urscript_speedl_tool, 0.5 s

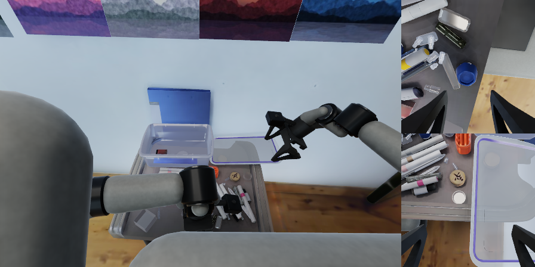R 235 486 422, -55 83 0, 0 0 100, 89. L -5 558 211, 0 100 0, 13 0 -99, 46. Base. Camera 629, 1 71 71, 100 -1 0

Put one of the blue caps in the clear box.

speedl(in_tool([0.000, 0.000, 0.000, 0.00, 0.00, 0.00]), a=5) # right
rq_move(3) # right
speedl(in_tool([-0.008, -0.006, 0.048, -0.02, -0.01, -0.01]), a=5) # left
rq_move(122) # left
set_base([0.000, 0.000, 0.000])
